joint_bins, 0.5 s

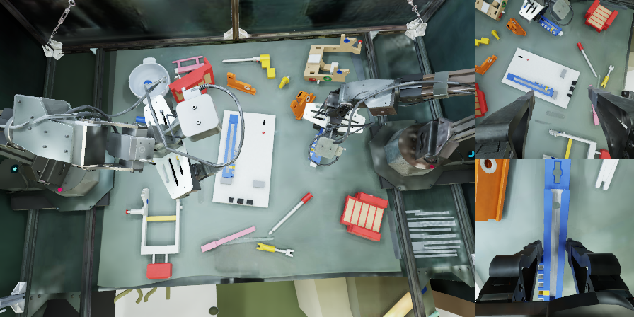R joints -19 -8 46 -1 54 -85, 83 -241 49, -1 -5 -100, -37 -93 4, 26. L joints -18 -9 -7 22 73 -35, -52 60 359, 18 -60 -78, -96 -28 0, 62. Camera -204 20 861, 26 -1 -97, -6 -100 -1

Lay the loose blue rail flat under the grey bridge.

144 150 52 124 183 126 0 128 128 128 128 128 128 255
